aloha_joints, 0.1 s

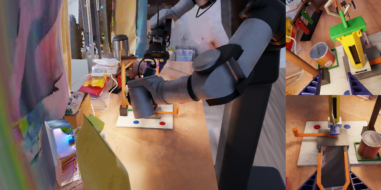R joints -42 -69 66 -76 23 -58 -30, 339 -171 135, 3 90 -43, 100 -2 3, 41. L joints -47 60 -63 -80 -33 -46 36, 385 76 147, 5 -89 -45, -93 12 -35, 38. Camera 296 1116 759, 7 -86 -51, -100 -7 0
[-0.818, 1.050, -1.092, -1.401, -0.574, -0.795, 0.623, 0.37, -0.741, -1.202, 1.147, -1.326, 0.407, -1.011, -0.521, 0.39]

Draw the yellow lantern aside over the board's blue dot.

[-0.782, 1.097, -1.070, -1.397, -0.540, -0.827, 0.643, 0.37, -0.741, -1.202, 1.147, -1.326, 0.407, -1.011, -0.521, 0.37]
